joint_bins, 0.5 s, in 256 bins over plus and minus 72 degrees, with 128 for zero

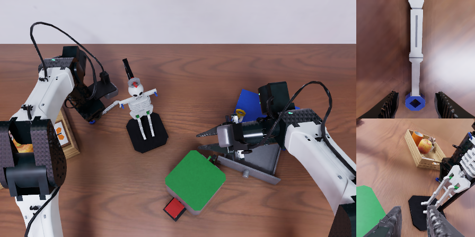R joints 7 100 68 -43 -74 -99, 316 -54 197, -3 96 -27, 90 15 42, 25. L joints 2 139 115 -63 5 50, 477 263 30, 5 -6 -100, -74 -68 0, 27. Camera 74 -4 803, 44 1 -90, 0 -100 -1

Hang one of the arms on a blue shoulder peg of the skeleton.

128 128 128 128 128 128 66 128 129 126 132 128 128 69
